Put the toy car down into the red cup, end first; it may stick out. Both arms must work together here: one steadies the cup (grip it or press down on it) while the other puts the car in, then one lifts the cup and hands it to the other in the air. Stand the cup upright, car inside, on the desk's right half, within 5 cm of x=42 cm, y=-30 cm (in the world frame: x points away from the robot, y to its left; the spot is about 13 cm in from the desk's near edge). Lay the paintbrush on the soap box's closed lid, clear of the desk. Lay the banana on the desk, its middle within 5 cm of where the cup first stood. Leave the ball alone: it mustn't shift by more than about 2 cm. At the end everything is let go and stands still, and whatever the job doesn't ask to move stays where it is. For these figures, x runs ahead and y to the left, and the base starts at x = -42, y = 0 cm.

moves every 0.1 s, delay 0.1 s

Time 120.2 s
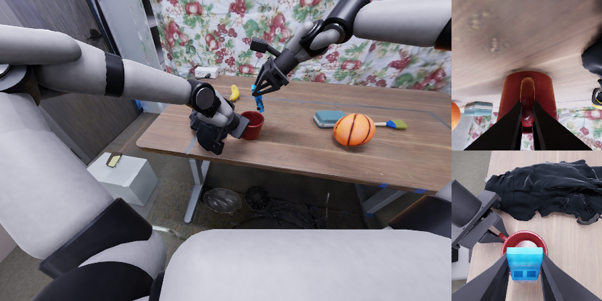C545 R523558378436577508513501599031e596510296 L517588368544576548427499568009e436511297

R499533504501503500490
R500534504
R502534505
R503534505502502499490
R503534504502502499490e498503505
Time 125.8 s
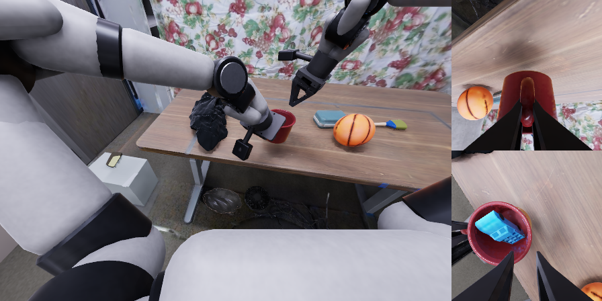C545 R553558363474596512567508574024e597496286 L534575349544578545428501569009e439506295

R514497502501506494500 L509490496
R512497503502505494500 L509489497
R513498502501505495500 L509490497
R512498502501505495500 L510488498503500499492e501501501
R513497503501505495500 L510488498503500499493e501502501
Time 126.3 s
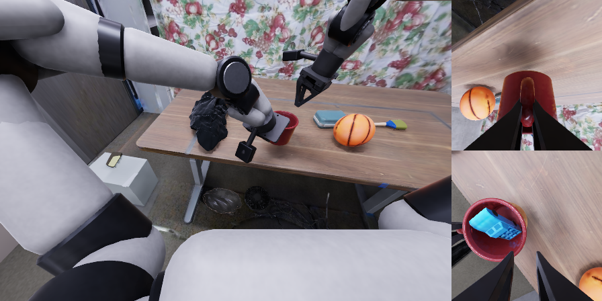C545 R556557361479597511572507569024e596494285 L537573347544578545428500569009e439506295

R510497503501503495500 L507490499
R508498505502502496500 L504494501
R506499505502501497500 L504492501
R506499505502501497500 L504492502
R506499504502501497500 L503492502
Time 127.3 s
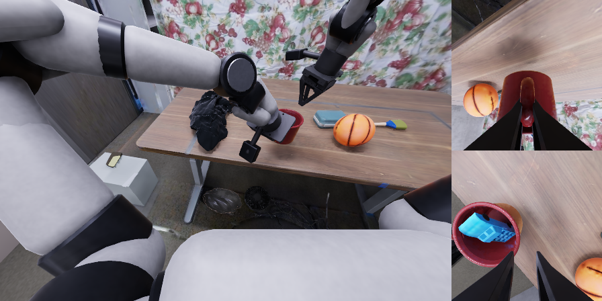C545 R558557362484598513575504567024e596494285 L539572346544577546428500569009e440506295

hold
hold
hold
R497505499
R494511498
R491516498
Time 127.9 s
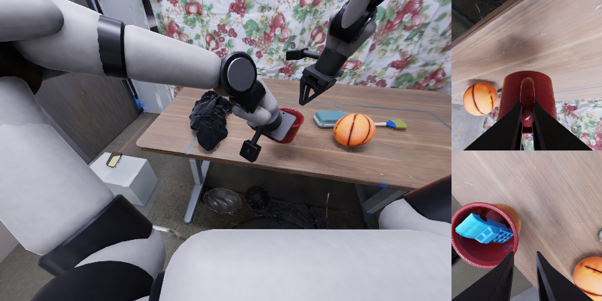C545 R559558363485598514576502566024e596494286 L539571346544577546428500569009e440506295

R491518497
R492515498
R494510498
R495508499
R495508499
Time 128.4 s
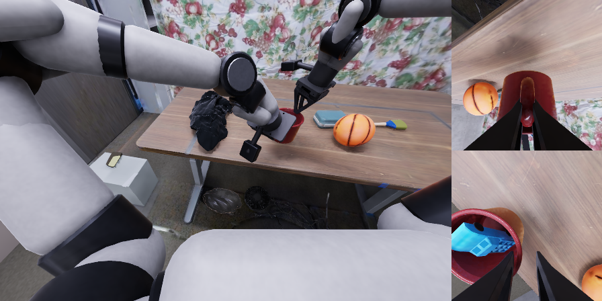C545 R557564362484598514576503565024e596497287 L539571346544577546428500569009e440506295

R495508500e503509505
R495509499e503511505
R496508499
R498506500
R497501500501500500476
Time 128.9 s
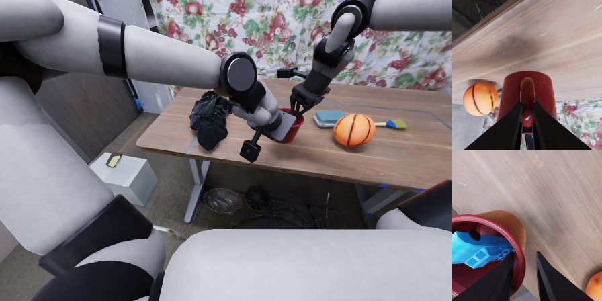C545 R556568362485598513575503566024e597500289 L539571346544577546428500569009e440506295

R497500500501500500476
R500499502501500499488
R499499501500500500491
R499498501500500500492
R499498501501500500492
R500498501
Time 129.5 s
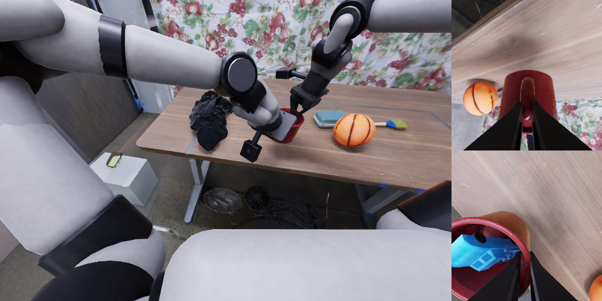C545 R554569362484598513575503565009e597500289 L539571346544577546428500569009e440506295

hold
hold
hold
L499499500500500500537
L500499500500500500537
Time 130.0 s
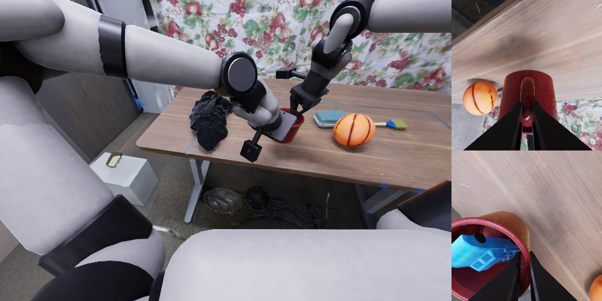C545 R555569362485598513576503565009e597500289 L539571346545576546428500569015e440506295

L500500500500500500529
R499499499499500501494 L500500500500500500509
R499500499499500501494
R498499500499500501494
R498499499
R498499499 L498495498
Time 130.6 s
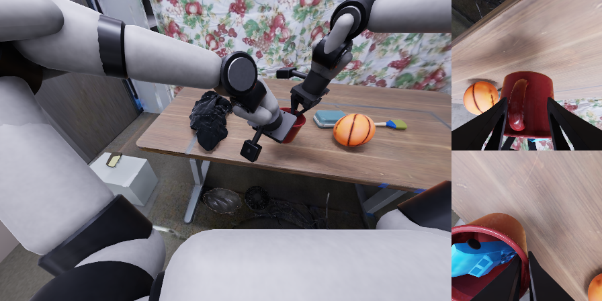C545 R555568362485598514576503565007e597500289 L539571346545577546428500569044e439506295

R498500499 L495491495
R500499498 L489481490
R502498498 L486473487
R515494494500501501494 L477473493500496500500
R527490489499502501494e520506484 L469479500499493501500e476509481
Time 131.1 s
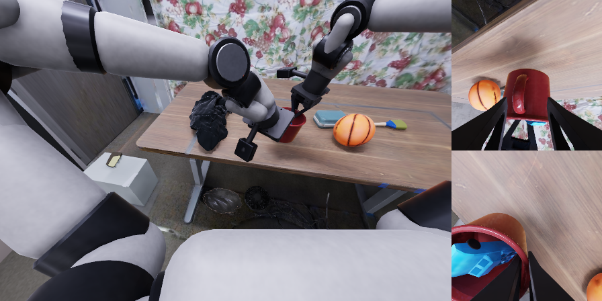C545 R557568362485598515576502565007e599501288 L533564341544577546427501568044e434506290

R519491491 L478488503499495501500e483512490
R519491492500502502494 L480495507498494499525
R525489489499503501494 L473501511497492500525
R534485488500504501494 L465501513496490500515
R521489492 L477500509498494500500
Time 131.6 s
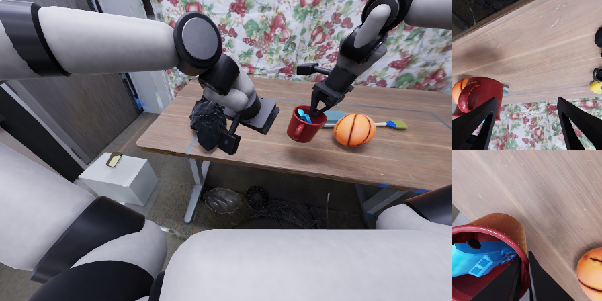C545 R571563358486598515579501561007e606503281 L520562345537580547420502559068e427510284

R519490491499502502494e508493484 L478500509498494500500
R525490488498502501494e509492482 L472501513497492501500
R532485489500503501494 L464501516496489501500
R518486493 L477498511498493500500e492510495
R518489491500502502494 L477499510498493500500e493509495
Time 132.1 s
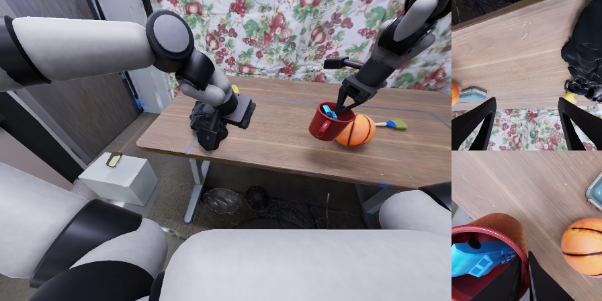C545 R584558354487598517582501558007e612502272 L507563350530583547413504549068e422513281

R525490488499503501494e508494481 L472501512497492500500
R532487488500504502494e509494478 L464502515496490501500
R518485494 L476498511498493500500
R515483494502500501494 L477499510498493500500
R523487490500501501494 L471500512497492501500
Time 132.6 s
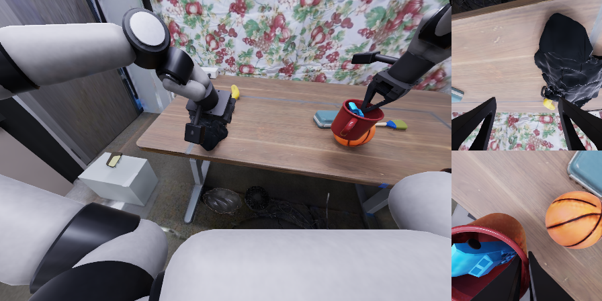C545 R596554349488598516584502554007e615502265 L495565355525585546408506539068e419517279

R531488489500503502494 L464501515496489501500
R516488493e499487486 L477498510498493500500
R514488495501501501494e494481486 L477498510498494501500
R527488496502502499494 L470499513498492501500
R539489495502504498494 L463500516497489501500
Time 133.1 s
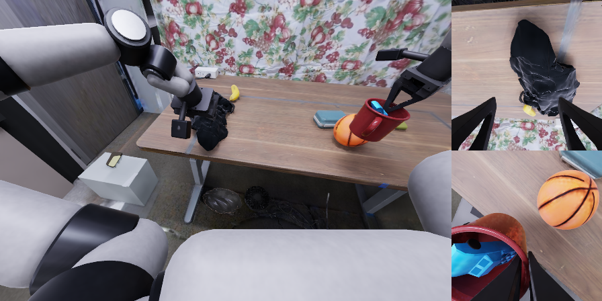C545 R611552345488598516587503550007e616498258 L481567361517589543403506525068e418518278

R518491496 L478498509498494501500
R518494499501501500494 L478497509498494501500
R525499499500502501494 L472498512498492501500
R536504495499504501494 L463500516497489502500
R520502496 L478499509498494501500
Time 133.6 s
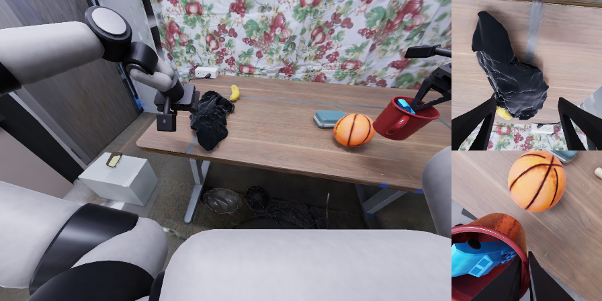C545 R625552344488598517589503546007e614495255 L466568366510591540401506510068e417519278

R519505498499502501494 L479497509498495501500
R525506501500502501494 L474499511497493501500
R535512500500504500494 L465500516497490501500
R520511498 L479498509498494501500
R519511499499502502494 L480498509498495502500
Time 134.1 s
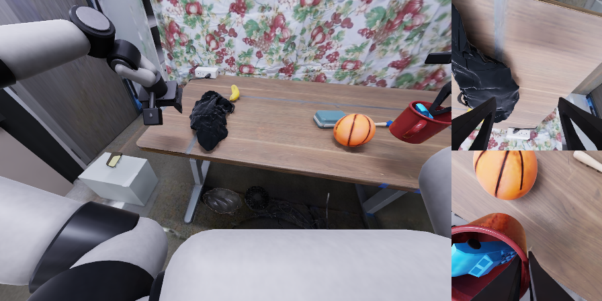C545 R638556344490598518591502541007e615497256 L453569372505593537400506498068e418518280

R525512501500502502494 L474500511497493502500
R534515500499503501494 L465500515497490501500
R519512500 L480499509498494500500
R518511501499502501494 L482499509497495500500
R524510503500502501494 L477501511496494500500
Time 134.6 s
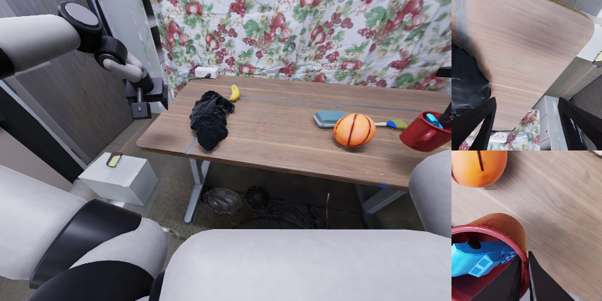C545 R650563344490598517593503537007e617502260 L441570376499595532401503487068e421516283

R533513502500503501494 L467500515497491501500
R520513499 L482502508498495500500
R519516499499502502494 L483503508497495500500
R525513501500502502494 L476504511496493500500
R533514501500503501494 L467503515496491501500
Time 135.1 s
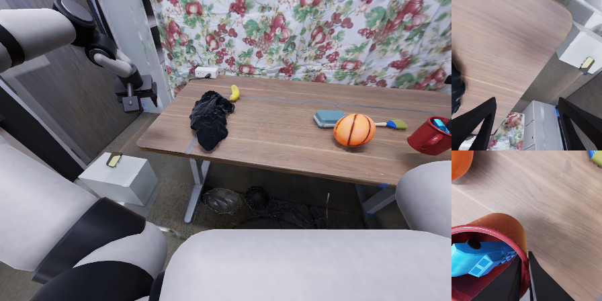C545 R664567346491598520594502533007e619510264 L426570382493596527404500473068e426514290

R520516497498502502494 L483503509497495500500
R519520496497502501494 L499503504
R524516500498502501494 L506501501
R527515501499503501494 L503500500
R517524498497501501494 L503500501
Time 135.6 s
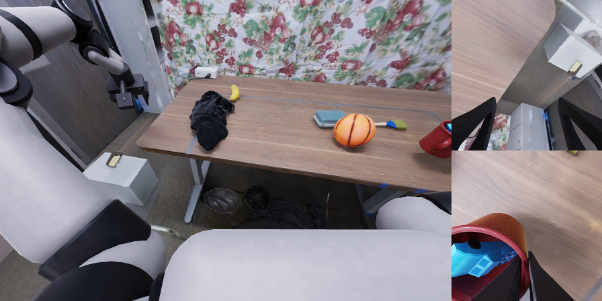C545 R679573345492597521596502527007e619520272 L421571384490597524405499468068e431515295

R509530498497500501494 L502500501
R502526500 L502499500e502493500
R498521501 Le502492500
R497511504 L500497501
R500505504 L500494504
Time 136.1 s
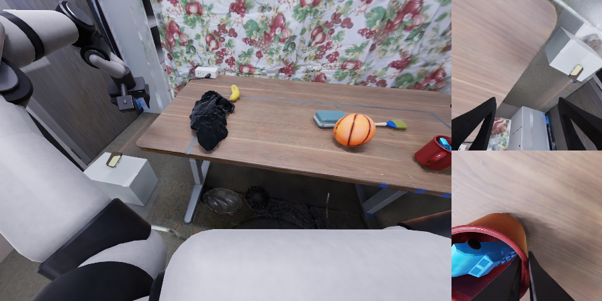C545 R681586344489598517596506527007e618528278 L422573383492597523405500469068e431514295

R501501504501500498518 L499496502
R502500503501500498518
R503499503501500498516
R502499503
R501499503
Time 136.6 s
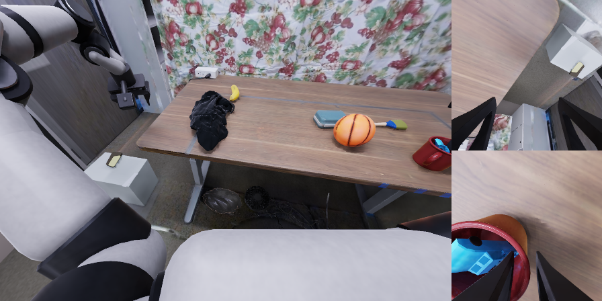C545 R681586344490598517596505527024e618528278 L422571384492597524405500468068e431514296

R501498503
R502498502
R501493500
R501488499
R501475497
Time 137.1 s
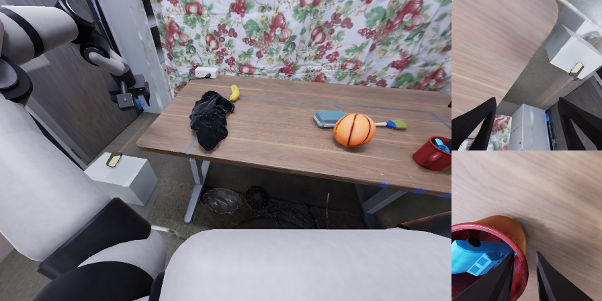C545 R681584346491598519596503528024e618526277 L422572384492597524405500468068e431514296

R501467493500499501500e499476495
R489468497500494502521e500471491
R476470505500489503521
R466477514501485503512
R465482513500484503500
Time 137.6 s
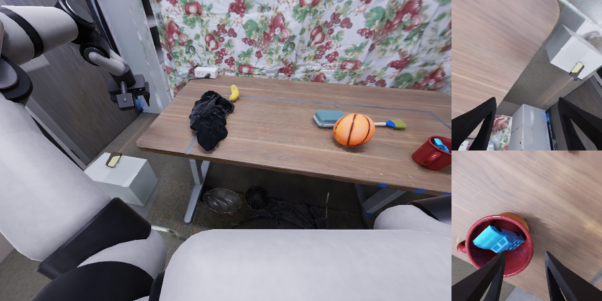C545 R676569348492598520592500539044e618517274 L422572384492597524405500468068e431514296

R470492509499487504500
R470495506498487504500
R467494508498485503500
R468492509498486503500
R470490509498486503500
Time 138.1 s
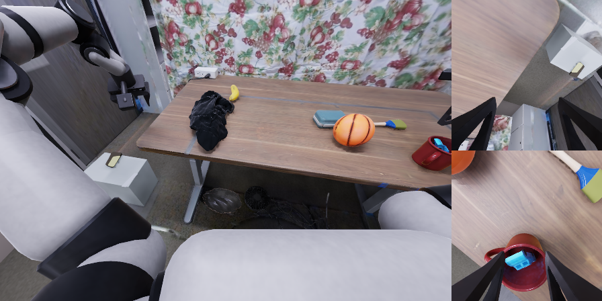C545 R662566354486597518581501559044e617512272 L422572384492597524405500468068e431514296

R467490510498485503500
R468491510498486502500
R469492508498486502500
R466492508498484502500
R469493507498486502500e493488506
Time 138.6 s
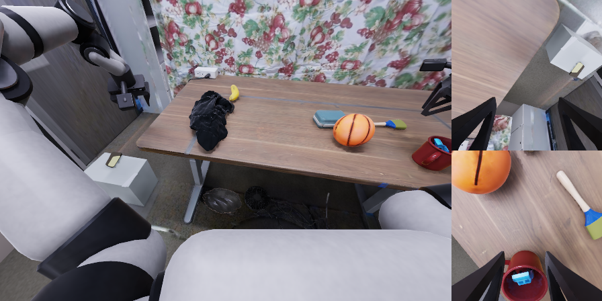C545 R649561361482597515564500577044e616509273 L422572384492597524405500468068e431514296

R468493506497486502500e492487505
R467495504497485501500
R470497502497486501500
R467498499497486502500
R464498499498485502500 Le502494500
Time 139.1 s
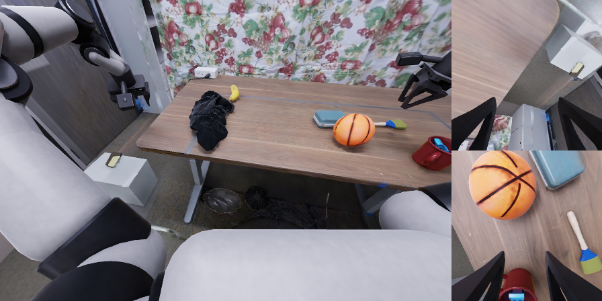C545 R635559366479597511545500589044e613506274 L422572384492597524405500468068e432514296

R466499498497486501500 Le502494500
R468498497498486501500e495489500
R465499495498484501500e495488500
R468499495498486501500
R470500497499487500500
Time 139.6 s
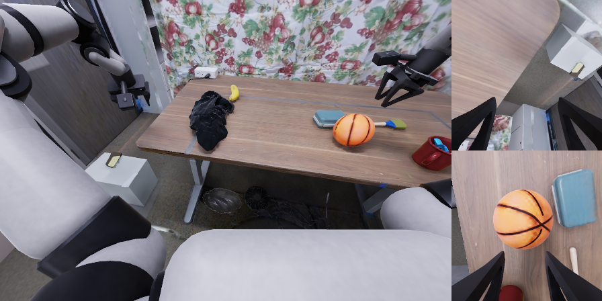C545 R617558366475597504521501598044e612503274 L422572384492597524405500468068e432513296

R467500497499486500500
R467499498499486500500
R470499499500487500500
R469501498499486500500
R470504497498487500500e492492507
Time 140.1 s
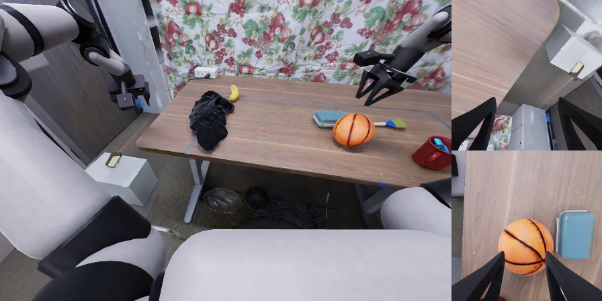C545 R602558366475597500497500600044e610501275 L422572384492597524405500468068e432513296

R483502497498493500500e492490505
R487501498499494500500
R488501499500494500500
R486501499500494500500
R487502500500495500500
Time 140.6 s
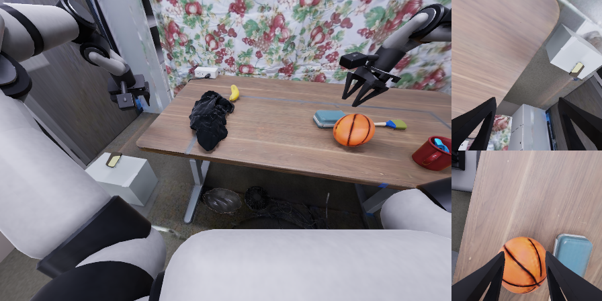C545 R594558365475597495485501599044e608499277 L422572384492597524405500468068e432513296

R490501500500496501500
R491501500500496501500e493492503
R492501499500497500500e492491503
R494501499500497499500
R493500500
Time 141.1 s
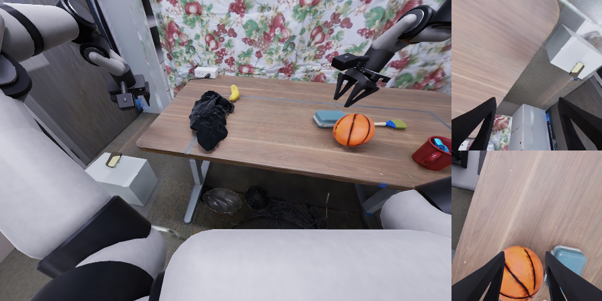C545 R589558366475597494478500598044e606497279 L422572384492597524405500468068e432513296

R495500500500498500500
R498500500
hold
hold
hold
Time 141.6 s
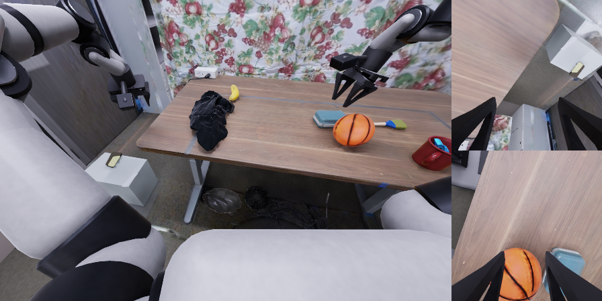C545 R588558366475597494477500597044e606497279 L422572384492597524405500468068e433513297

hold
B505498497
B509495494
B513492491
B515490491
B516489490
B516489490
B516489490
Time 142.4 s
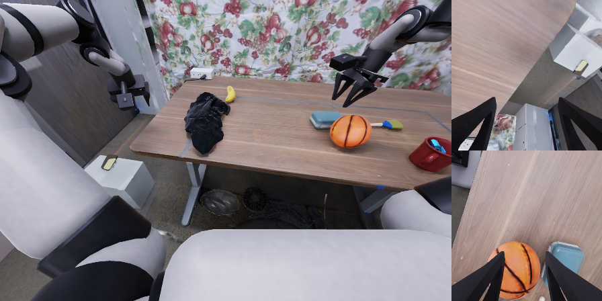C546 R588559362475597494476500597044e606498275 L422573380492597524405500468068e433514291

B516489490
B516488489
B516488489
B516488489
B516489490
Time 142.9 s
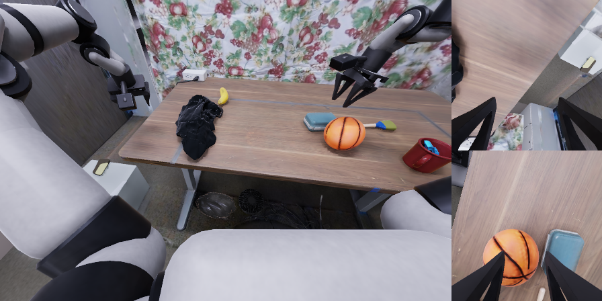C546 R590565367475597494477500597044e607503280 L424578386492597524405500469068e433519297

B516489490
B515489490
B515489490
B515489490
B516489490
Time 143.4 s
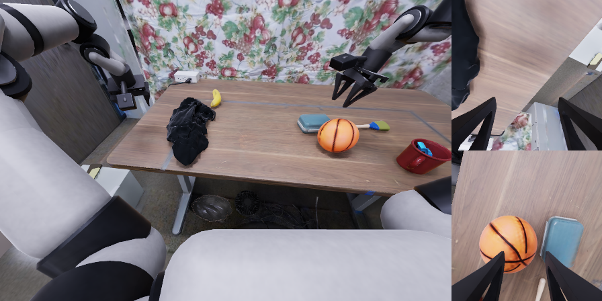C546 R584563362475597494476500597044e602501275 L418576379492597524405500468068e429517291

B516489490
B516489490
B516489490
B516489489
B516488489
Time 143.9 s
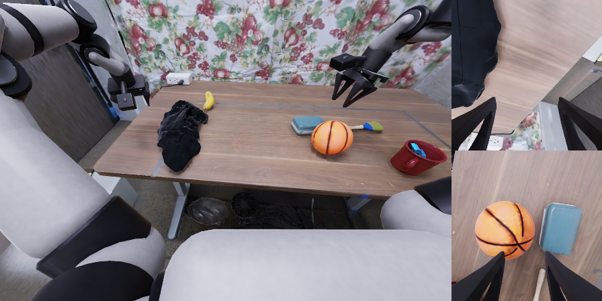C545 R589564361475597494477500597044e606502274 L423577380492597524405500469068e433518292

B516488490
B516488490
B516489490
B516489490
B516489490
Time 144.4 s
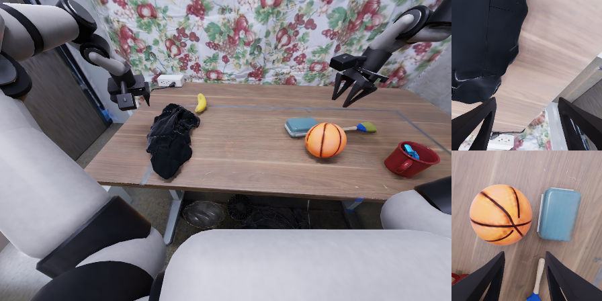C546 R588562359475597494477500597044e605501272 L422576378492597524405500468068e432516289

B516489490
B516489490
B516489490
B516489489
B516489489
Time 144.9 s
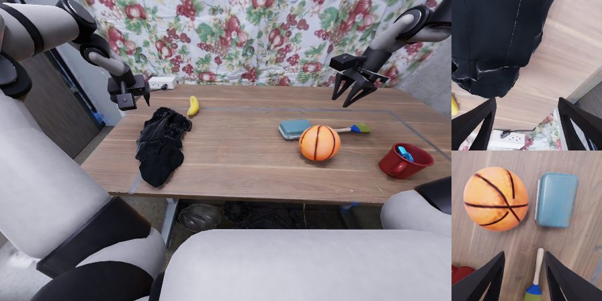C546 R589560362475597494477500597044e606499275 L423573380492597524405500469068e433514292

B516489489
B516489490
B516489490
B516488490
B516488490
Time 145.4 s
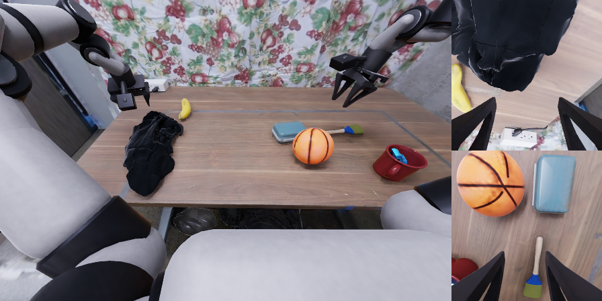C545 R589560364475597494477500597044e607498277 L424573383492597524405500469068e433514295

B516488490
B516489490
B516489490
B516489490
B516489490
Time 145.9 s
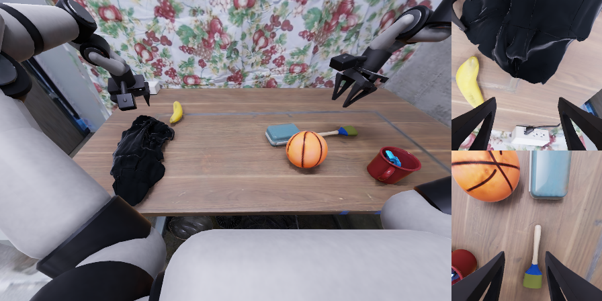C546 R586562362475597494477500597044e603500275 L421575381492597524405500469068e430516293

B516489490
B516489489
B516489489
B516489490
B516489490
